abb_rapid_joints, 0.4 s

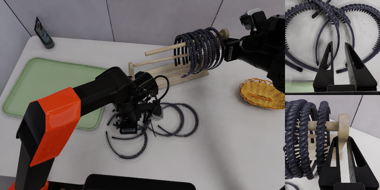R joints 8 109 -95 15 15 -8, 501 -218 215, 78 36 -51, 42 -91 0, 11. L joints -47 123 -106 69 -7 38, 245 50 47, -11 -11 -99, -99 -11 12, 17. Camera 67 -3 657, 44 5 -89, 11 -99 0
T_ROB_R: MoveAbsJ [7.7,109.4,-94.8,14.7,14.5,-8.0], vmax, fine, tool0;
T_ROB_R: g_MoveTo 11.5;
T_ROB_L: MoveAbsJ [-46.5,123.4,-105.8,68.6,-6.6,37.6], vmax, fine, tool0;
T_ROB_L: g_MoveTo 16.6;

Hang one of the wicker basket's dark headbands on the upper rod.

T_ROB_R: g_MoveTo 0.0;
T_ROB_L: MoveAbsJ [-47.0,122.9,-98.5,61.8,-6.5,37.0], vmax, fine, tool0;
T_ROB_L: g_MoveTo 16.8;
